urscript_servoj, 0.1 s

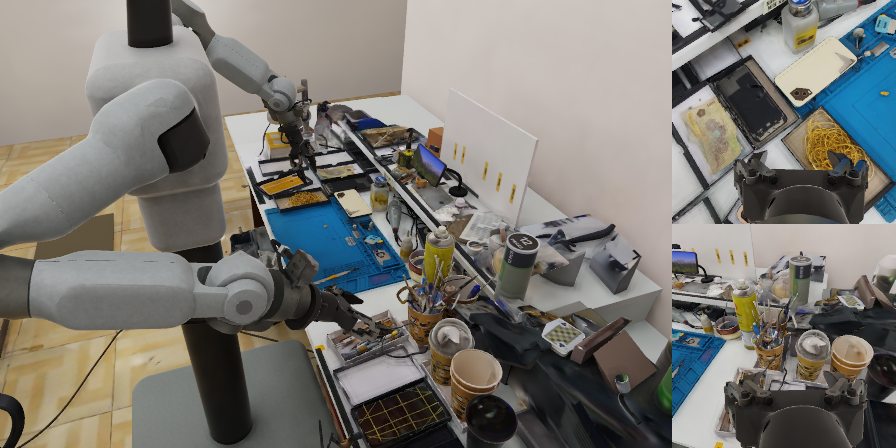R joints 43 -62 -106 137 40 -20 -17, 291 -347 208, 78 19 -60, 25 -97 2, 89. L joints -35 -9 104 -93 -58 27 22, 393 438 66, 27 -21 -94, -62 -79 0, 88. Camera 21 -927 852, 26 78 -57, 95 -32 -1
servoj([0.7466, -1.0794, -1.8460, 2.3891, 0.7008, -0.3426, -0.3011]) # right
rq_move(0) # right
servoj([-0.6058, -0.1532, 1.8104, -1.6155, -1.0109, 0.4751, 0.3900]) # left
rq_move(4) # left

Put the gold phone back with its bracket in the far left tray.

servoj([-0.5509, -0.2239, 1.7470, -1.5418, -0.9054, 0.3888, 0.5146]) # left
rq_move(1) # left
